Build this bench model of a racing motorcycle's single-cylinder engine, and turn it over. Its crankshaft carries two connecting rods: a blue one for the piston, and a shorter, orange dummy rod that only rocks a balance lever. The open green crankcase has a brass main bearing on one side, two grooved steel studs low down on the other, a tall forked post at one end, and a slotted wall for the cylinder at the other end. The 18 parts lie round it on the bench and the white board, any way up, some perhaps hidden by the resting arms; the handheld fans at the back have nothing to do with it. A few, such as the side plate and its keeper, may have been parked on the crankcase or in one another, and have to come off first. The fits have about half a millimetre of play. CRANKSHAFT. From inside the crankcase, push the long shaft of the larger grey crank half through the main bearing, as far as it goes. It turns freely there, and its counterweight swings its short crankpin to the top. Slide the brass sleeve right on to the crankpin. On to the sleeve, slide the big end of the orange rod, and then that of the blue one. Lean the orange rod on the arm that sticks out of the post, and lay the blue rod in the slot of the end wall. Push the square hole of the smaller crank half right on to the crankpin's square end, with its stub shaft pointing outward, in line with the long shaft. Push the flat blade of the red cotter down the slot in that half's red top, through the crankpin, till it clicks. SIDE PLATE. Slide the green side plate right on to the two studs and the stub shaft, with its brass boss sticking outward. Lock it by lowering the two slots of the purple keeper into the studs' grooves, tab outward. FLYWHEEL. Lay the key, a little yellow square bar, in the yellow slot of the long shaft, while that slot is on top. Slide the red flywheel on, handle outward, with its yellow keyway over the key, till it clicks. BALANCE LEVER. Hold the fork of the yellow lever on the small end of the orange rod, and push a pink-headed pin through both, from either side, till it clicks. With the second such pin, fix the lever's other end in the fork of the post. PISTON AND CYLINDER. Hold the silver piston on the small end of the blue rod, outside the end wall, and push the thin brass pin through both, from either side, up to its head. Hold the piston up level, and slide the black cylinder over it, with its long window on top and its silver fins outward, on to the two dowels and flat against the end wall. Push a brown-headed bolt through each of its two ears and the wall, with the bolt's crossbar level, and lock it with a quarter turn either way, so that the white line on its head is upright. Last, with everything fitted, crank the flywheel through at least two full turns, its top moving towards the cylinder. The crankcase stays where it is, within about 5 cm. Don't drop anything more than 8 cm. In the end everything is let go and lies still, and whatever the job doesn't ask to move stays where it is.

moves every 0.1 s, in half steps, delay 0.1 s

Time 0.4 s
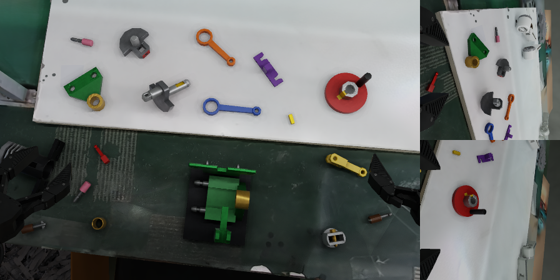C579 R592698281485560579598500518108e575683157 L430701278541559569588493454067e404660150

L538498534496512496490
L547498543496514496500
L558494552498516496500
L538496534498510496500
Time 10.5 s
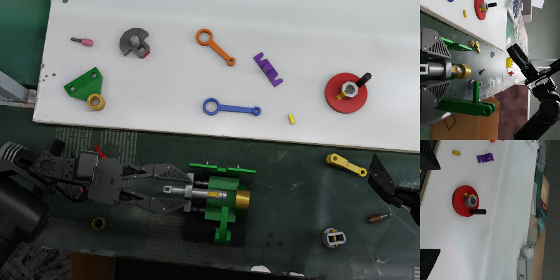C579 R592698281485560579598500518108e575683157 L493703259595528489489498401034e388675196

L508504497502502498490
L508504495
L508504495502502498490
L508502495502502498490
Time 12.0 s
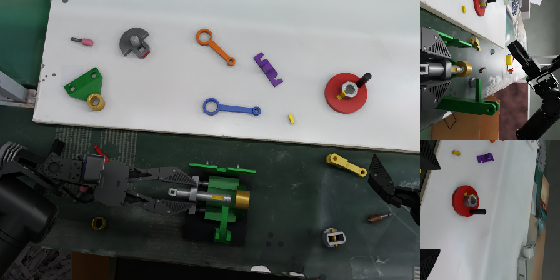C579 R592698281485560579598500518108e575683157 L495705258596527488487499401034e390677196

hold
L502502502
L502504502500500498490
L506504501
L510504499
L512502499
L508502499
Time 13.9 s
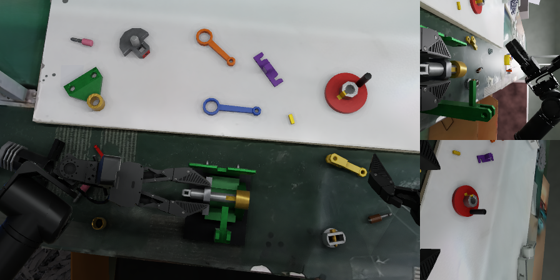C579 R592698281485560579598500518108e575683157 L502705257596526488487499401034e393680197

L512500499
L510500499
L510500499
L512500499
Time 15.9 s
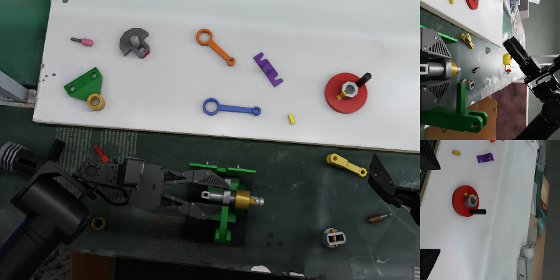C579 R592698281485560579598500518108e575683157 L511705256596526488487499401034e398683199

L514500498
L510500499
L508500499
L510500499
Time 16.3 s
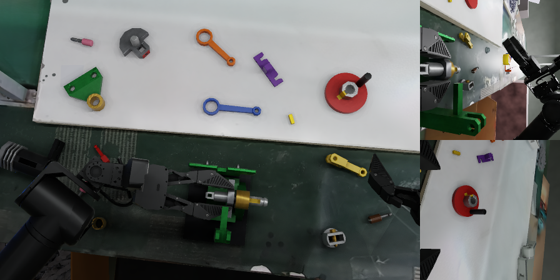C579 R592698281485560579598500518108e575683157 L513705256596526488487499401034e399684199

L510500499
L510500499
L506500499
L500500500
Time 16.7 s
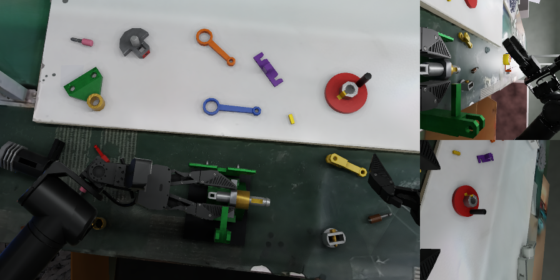C579 R592698281485560579598500518108e575683157 L514705256596526487487499401034e400684199

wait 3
L500500500500500500516
L500500500500500500516
L500500500500500500514
L500504502500500502506
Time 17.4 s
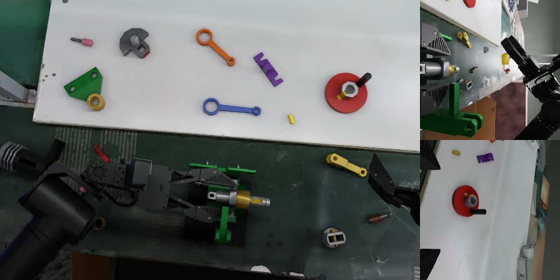C579 R592698281485560579598500518108e575683157 L515704256596526487487500401045e400684199

L500504502
L500504500
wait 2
L490500501
L480496502
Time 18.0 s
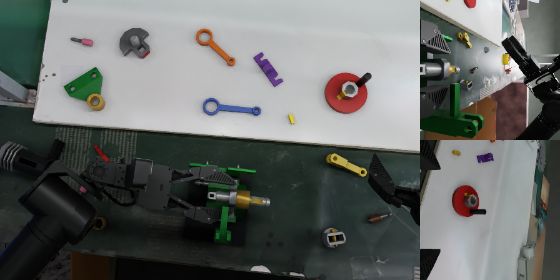C579 R592698281485560579598500518108e575683157 L514705256596526487487500401048e399684199

L470492503
L464490504
L456488505
L452488505
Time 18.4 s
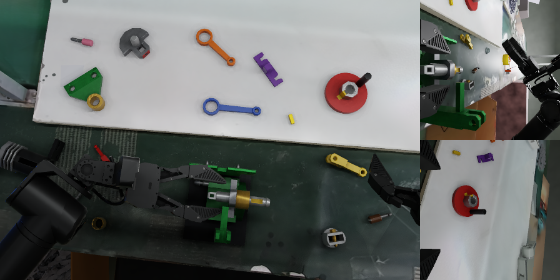C579 R592698281485560579598500518108e575683157 L508703257596526487487499401048e396681198

L439494499501496510500
L429502492500492518500
L449502491500494514500
L451506489500494514500
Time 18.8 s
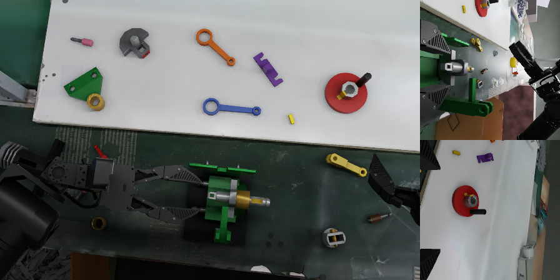C579 R592698281485560579598500518108e575683157 L497703256594533491490499400048e388674194

L438508487498492520500
L428510484499490524500
L428508482498490522500
L428508482498490522500
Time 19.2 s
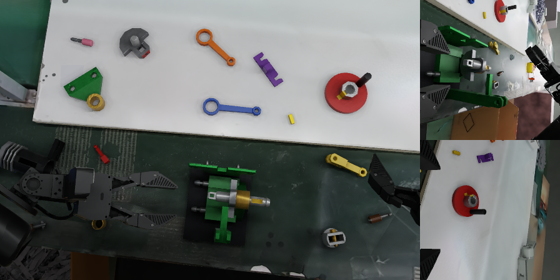C579 R592698281485560579598500518108e575683157 L485704254589546496497497400048e381664188

L428508484499492524500
L428510482499492524500
L426510482499490524500
L428508482499490524500
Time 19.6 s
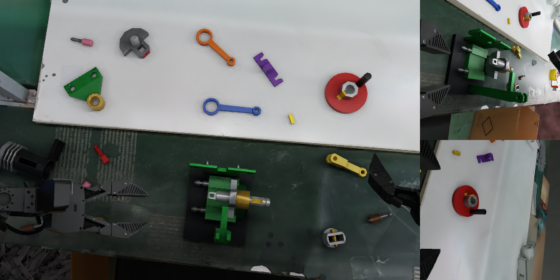C579 R592698281485560579598500518108e575683157 L470707251580560501504496400048e378655178

L428506484499490524500
L428508484499490524500
L428508484498490522500
L430508483498490522500
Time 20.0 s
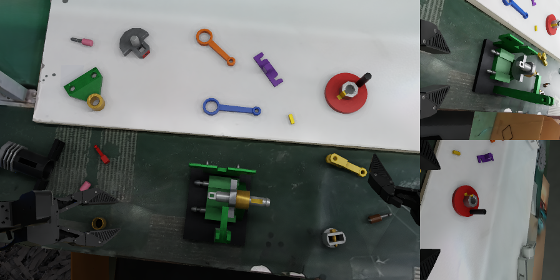C579 R592698281485560579598500518108e575683157 L455709248569572506512497401048e379648168

L434508485500492520500
L446504486500494518500
L457504489500494514500
L475502493499496508500
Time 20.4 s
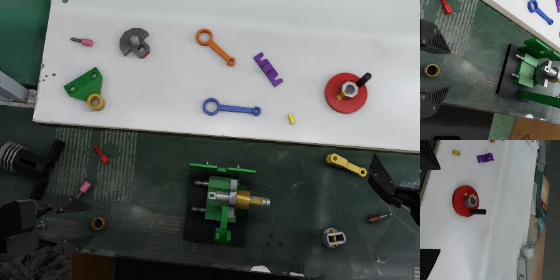C579 R592698281485560579598500518108e575683157 L443710245558581510518499402048e382643161

L483508494499498506500
L485514496499498508500
L485516496499498508500
L489512495499498506500
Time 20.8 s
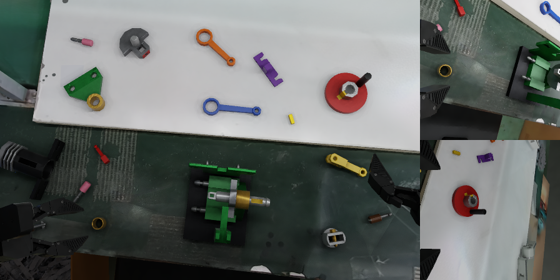C579 R592698281485560579598500518108e575683157 L439712245553584510521499402048e382641159

L492510497
L494508497500498504500
L494510499
L494508497498498502500
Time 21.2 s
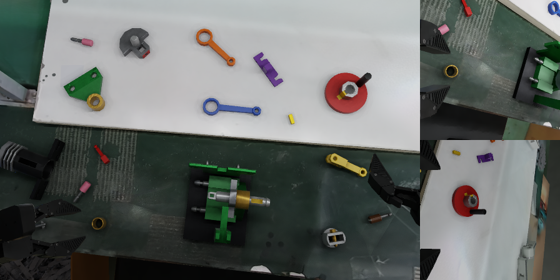C579 R592698281485560579598500518108e575683157 L437714244550586511522500402048e382640158

L492508497498498504500
L494506499
hold
hold
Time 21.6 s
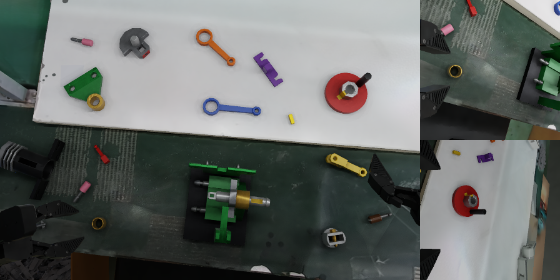C579 R592698281485560579598500518108e575683157 L436716244548587511523500403048e382640158

hold
L514522500
L524538499
L526540497
L516526498
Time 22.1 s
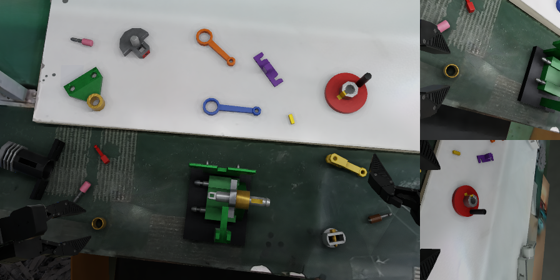C579 R592698281485560579598500518108e575683157 L439720244548587512523500403048e381640160

L512522501
L510522503
L510520501
L508516501
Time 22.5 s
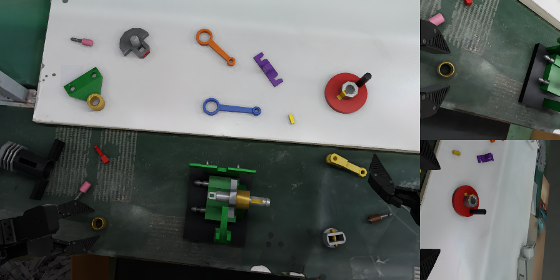C579 R592698281485560579598500518108e575683157 L442725244548587511523500403048e380642163

L506514501
L504512502
L504510502
L504510502
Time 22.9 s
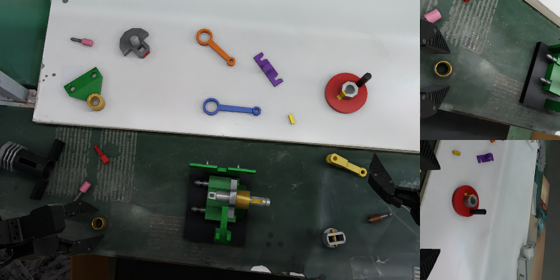C579 R592698281485560579598500518108e575683157 L443727244548587511523500403048e379643165

L504510502
L502510502
L500506502500502500460
L500502502500502500460
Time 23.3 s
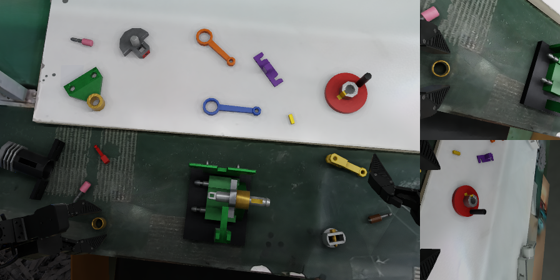C579 R592698281485560579598500518108e575683157 L444729244548587511523500403044e378643166

L500500502500500500460
L500500500500500500475
L500500500500500500475
L500500500500500500475
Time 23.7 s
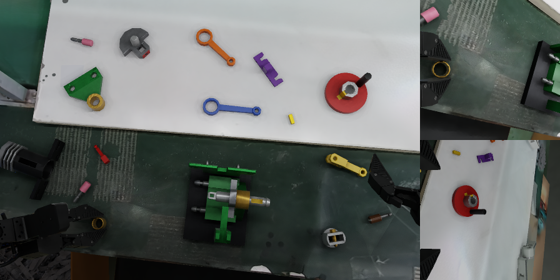C579 R592698281485560579598500518108e575683157 L444729245548587511523500403026e378644167

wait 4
L500478500
L500458500
L510440517495502492490
L518434534488504485490
L523426560484506480490
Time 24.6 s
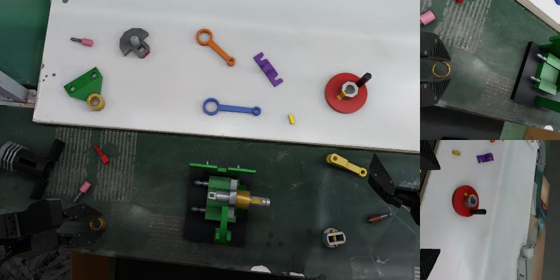C579 R592698281485560579598500518108e575683157 L446721245552585506522494403026e378644169

L526426572480506478490
L528430577479502476490
L532436571479500474490
L533450559477498474490
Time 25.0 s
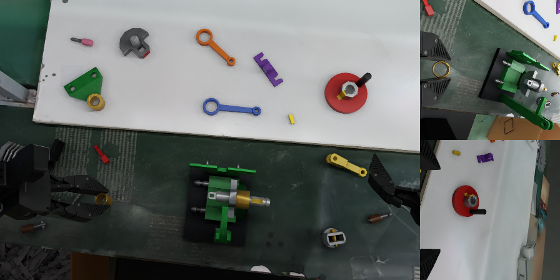C579 R592698281485560579598500518108e575683157 L452706257566575492516475404026e372649189

L533460549475496475490
L537470540475494475490
L536478538475492475490
L538482532473490477490
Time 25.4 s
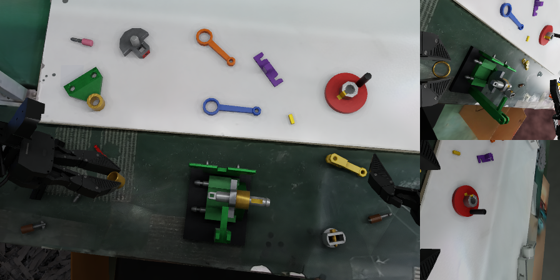C579 R592698281485560579598500518108e575683157 L460698266580558482512455411026e371650205

L539484530473490477490
L541490524473488477490
L543494522473486477490
L542496518474484479490
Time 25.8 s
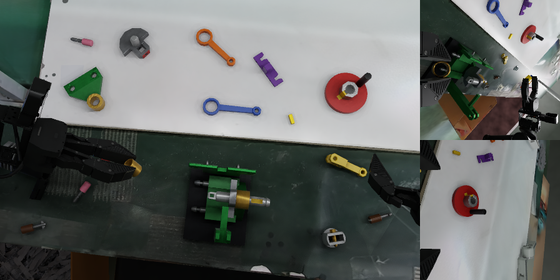C579 R592698281485560579598500518108e575683157 L468695271589539479509438422026e375656212

L540494518472482479490
L538498514472482481490
L538500512472482483490
L537502508472480483490
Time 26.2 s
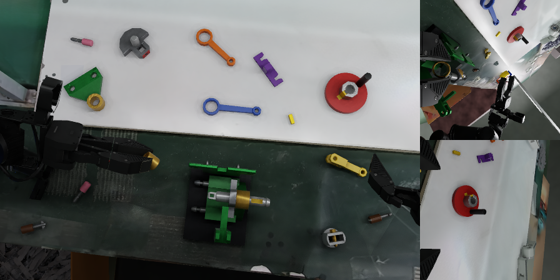C579 R592698281485560579598500518108e575683157 L477694274596522484508422438026e381666211

L535502506472480485490
L530504503470480487490
L528504501468478487490
L524508497468478487490
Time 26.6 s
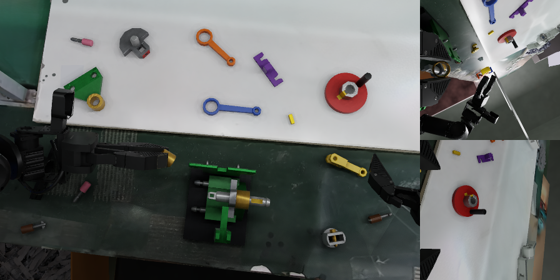C579 R592698281485560579598500518108e575683157 L484694275599510495507410456026e388674206

L521512494471478489490
L519514490469478491490
L520514484469480493490
L516516476469480493490
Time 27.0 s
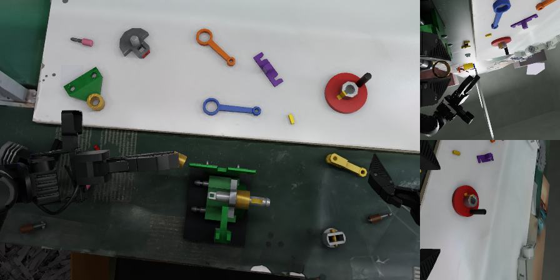C579 R592698281485560579598500518108e575683157 L489697274599504510506403478026e394680196

L511518471469478493490
L506524465467478495490
L506524461468480497490
L504524461468480497490
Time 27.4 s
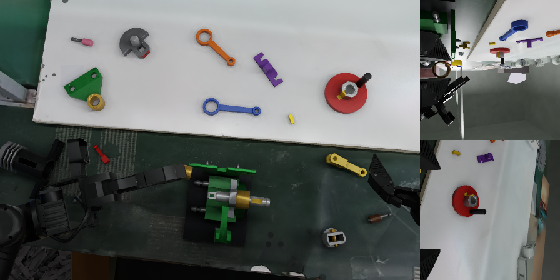C579 R592698281485560579598500518108e575683157 L491701268597504524504400501026e399680181

L504522463470482497490
L501516474480488498490
L508508481488492499490
L515504488492494501490
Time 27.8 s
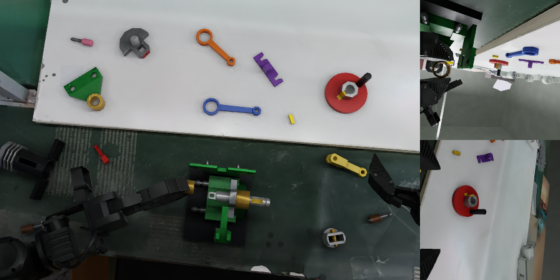C579 R592698281485560579598500518108e575683157 L492705262594508533502402518026e402677169

L517502488492496499490
L513500491494498499490
L511502493494498501490
L510500495
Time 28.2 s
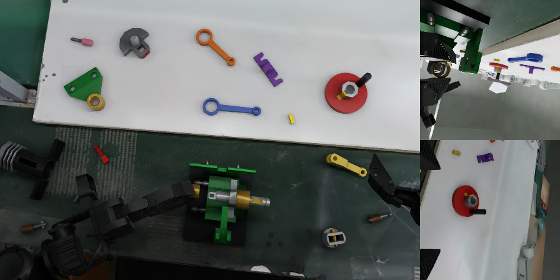C579 R592698281485560579598500518108e575683157 L495706260593510535502403523026e405676165

L509500493496496498490
L509502493496496498490
L509502493
L504500498
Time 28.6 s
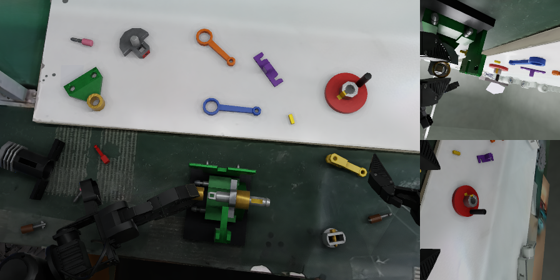C579 R592698281485560579598500518108e575683157 L497706259593511536501403526026e406676163

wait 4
L502500500
L506500499
L510500497
L512498497
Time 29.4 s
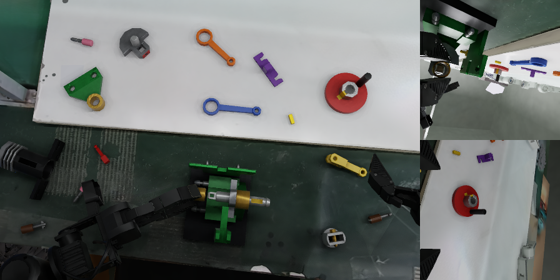C579 R592698281485560579598500518108e575683157 L498706259593511536501403526026e407676163

L510498499
L508500499
L510500499
L512498499
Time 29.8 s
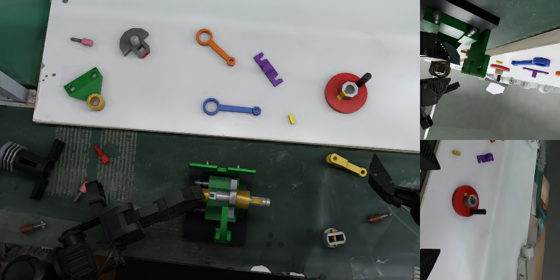C579 R592698281485560579598500518108e575683157 L499706258593511536501403526026e408676162

L512498499
L512498501
L508498501
L510498499e492498505
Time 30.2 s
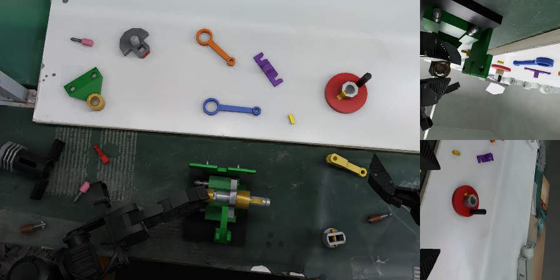C579 R592698281485560579598500518108e575683157 L502706258593511536501404526026e409677162

L510500499e492498503
L514498497
L510498499
L510498499
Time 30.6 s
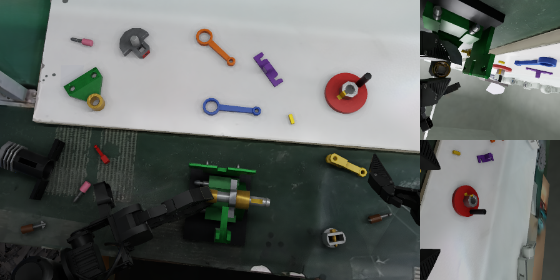C579 R592698281485560579598500518108e575683157 L503706258593511536501404526026e409677162

L510500499
L512498499
L510498499
L510498499
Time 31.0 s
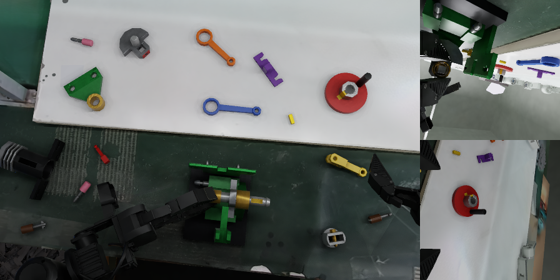C579 R592698281485560579598500518108e575683157 L505706257593511536501403526026e410677162

L512500499e492500505
L512500499e493500507
L510498497
L510498499
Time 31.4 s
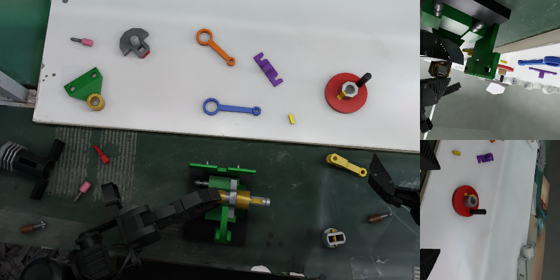C579 R592698281485560579598500518108e575683157 L507706257592511537501404526026e410677163

L510500499
L512498499
L510498499
L508498499
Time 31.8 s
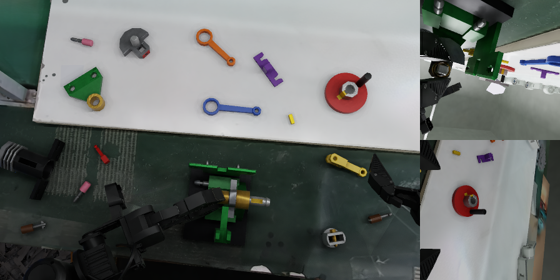C579 R592698281485560579598500518108e575683157 L509706257593511536501403526026e410678163

L506500499e490498505
L506500499e489498505
L500500500
hold
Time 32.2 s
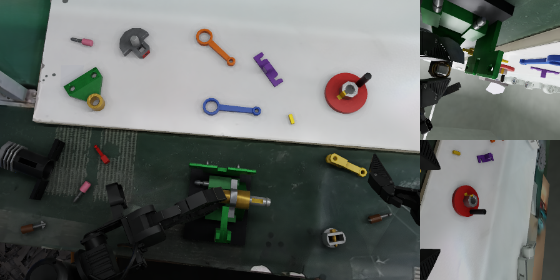C579 R592698281485560579598500518108e575683157 L509706257592511537501403526026e410678163

hold
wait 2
L500500500500500500516
L502500500500500500516
L502500500500500500514
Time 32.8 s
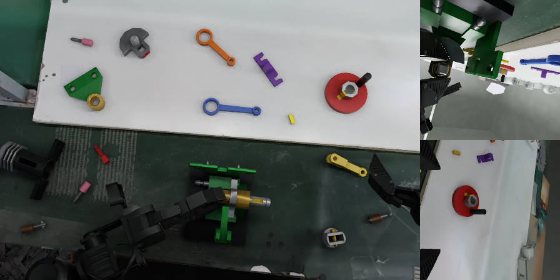C579 R592698281485560579598500518108e575683157 L509706257592511536501403526030e409678163

L500500500500500500506
hold
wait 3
L492500497
L481498492
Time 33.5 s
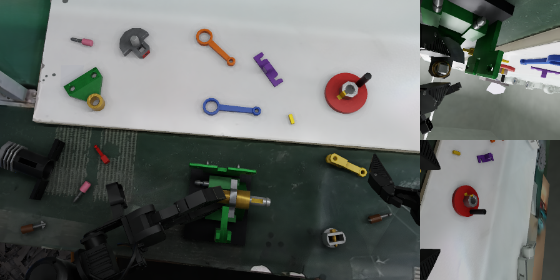C579 R592698281485560579598500518108e575683157 L509706257592511537501403526040e409677163

L472496487
L466496486
L458496484
L452494485
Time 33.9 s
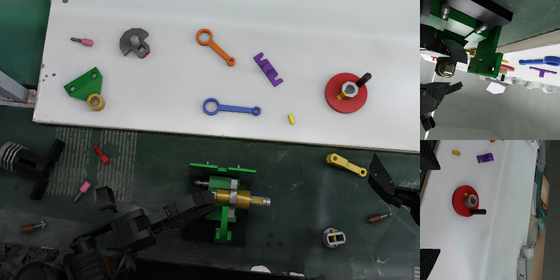C579 R592698281485560579598500518108e575683157 L504705255592510537501403526040e405674162

L448486504501500512515
L444476524504500522515
L460478524506500517512
L463478530506502519505
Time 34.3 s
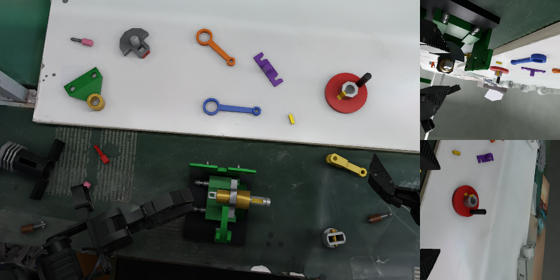C579 R592698281485560579598500518108e575683157 L494702256591518537509404525052e398668162

L458476539505502524500
L453470545507502525500
L459474553507502527500
L462476562509502529500
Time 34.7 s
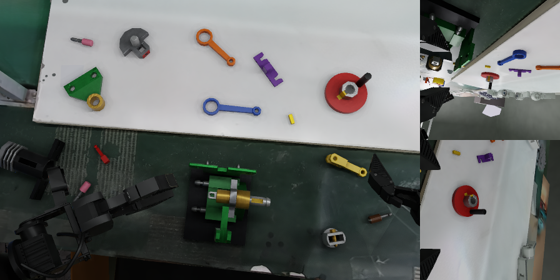C579 R592698281485560579598500518108e575683157 L486698264588532536525406522055e391665167

L472476553509502523500
L480482556507500525500
L483486566507502527500
L489484562509502523500
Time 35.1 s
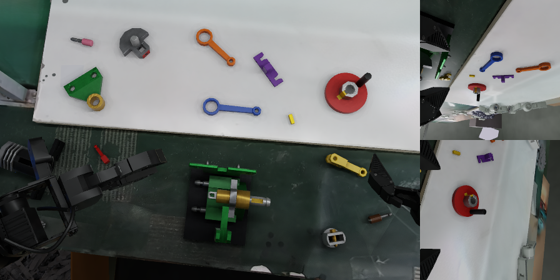C579 R592698281485560579598500518108e575683157 L480695275581546536543411518055e384664178

L491490563507502523500
L495494569505502526500
L495492569507502525500
L499494566507502523500
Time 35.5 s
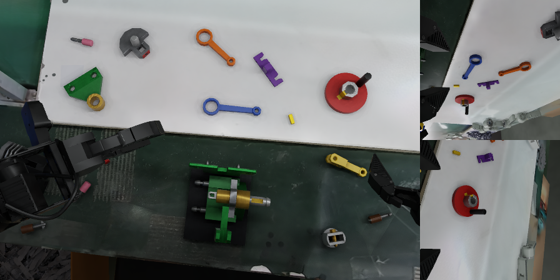C579 R592698281485560579598500518108e575683157 L478693288572559538558420514055e379663195

L500496570507502525500
L500496570507502525500
L504496572507502525500
L508498576505502526500
